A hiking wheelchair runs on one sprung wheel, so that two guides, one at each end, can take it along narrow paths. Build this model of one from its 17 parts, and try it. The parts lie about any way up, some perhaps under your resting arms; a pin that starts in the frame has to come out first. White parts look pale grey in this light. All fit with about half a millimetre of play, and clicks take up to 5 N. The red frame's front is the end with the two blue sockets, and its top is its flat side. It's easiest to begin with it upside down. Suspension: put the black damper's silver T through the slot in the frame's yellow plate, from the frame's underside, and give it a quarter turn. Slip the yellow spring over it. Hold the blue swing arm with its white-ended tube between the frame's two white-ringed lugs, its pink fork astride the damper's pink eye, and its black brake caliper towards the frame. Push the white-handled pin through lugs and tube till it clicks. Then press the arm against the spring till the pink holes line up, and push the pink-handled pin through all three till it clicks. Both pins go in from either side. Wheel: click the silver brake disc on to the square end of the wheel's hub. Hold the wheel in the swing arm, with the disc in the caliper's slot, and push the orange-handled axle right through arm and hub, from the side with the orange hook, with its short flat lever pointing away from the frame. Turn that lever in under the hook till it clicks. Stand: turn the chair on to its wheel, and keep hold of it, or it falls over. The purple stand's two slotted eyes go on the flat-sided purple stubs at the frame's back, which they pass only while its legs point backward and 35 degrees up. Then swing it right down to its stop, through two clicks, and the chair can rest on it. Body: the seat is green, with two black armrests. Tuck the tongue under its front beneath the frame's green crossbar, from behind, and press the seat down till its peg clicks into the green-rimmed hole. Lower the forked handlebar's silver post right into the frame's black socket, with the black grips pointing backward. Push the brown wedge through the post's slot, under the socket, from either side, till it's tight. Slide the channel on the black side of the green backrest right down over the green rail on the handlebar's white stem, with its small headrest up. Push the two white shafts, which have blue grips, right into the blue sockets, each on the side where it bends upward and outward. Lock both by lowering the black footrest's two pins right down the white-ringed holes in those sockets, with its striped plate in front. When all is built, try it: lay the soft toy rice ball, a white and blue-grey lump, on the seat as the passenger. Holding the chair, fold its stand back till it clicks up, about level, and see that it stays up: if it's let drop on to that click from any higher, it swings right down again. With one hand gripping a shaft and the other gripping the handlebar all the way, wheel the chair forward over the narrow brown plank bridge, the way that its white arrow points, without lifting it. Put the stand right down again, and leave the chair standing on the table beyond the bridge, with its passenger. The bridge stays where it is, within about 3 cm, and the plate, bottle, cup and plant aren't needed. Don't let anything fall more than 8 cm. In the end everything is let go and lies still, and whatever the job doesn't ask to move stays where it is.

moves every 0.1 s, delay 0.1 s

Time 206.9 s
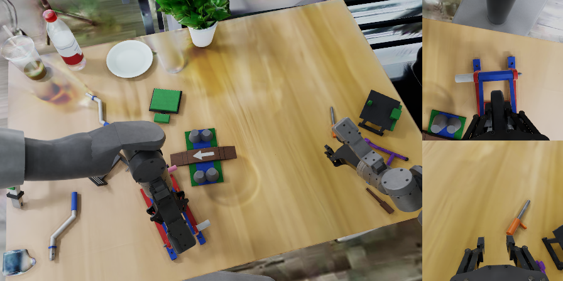C564 R584705347480566572576465554033e625623234 L481692292511597479412500453020e407586285

R513511504502526517500
R512509504503526517500
R509506503504523515500
R504504501505519514500
R503503500504514511500
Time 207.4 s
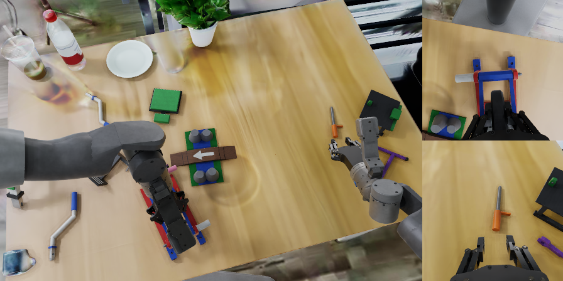C564 R591709351500557582599492506033e620634229 L481692292511597479412500453020e407586285

R502503499502510508500
R502501499501505503500
hold
hold
hold
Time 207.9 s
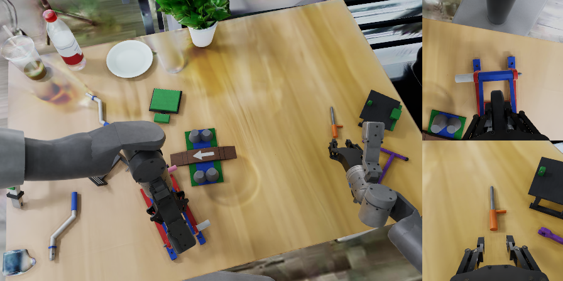C564 R592710350505555584600500494033e617638229 L481692292511597479412500453020e407586285

R500505510
R500511520
R501514524
R501515523
R501510516
R501505508
